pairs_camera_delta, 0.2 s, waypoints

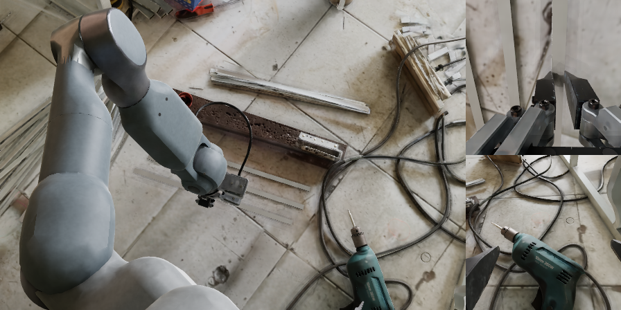R 305 327 1167, 46 -51 72, 81 57 -12, 101. L -49 101 1429, 3 25 97, -32 92 -23, 11. Camera 1441, 0 -24 -97

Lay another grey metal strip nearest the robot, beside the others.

L: position x=+1 y=+5 z=+7 rotation rx=-0.3 ry=-0.8 rz=-0.3 grip=-11
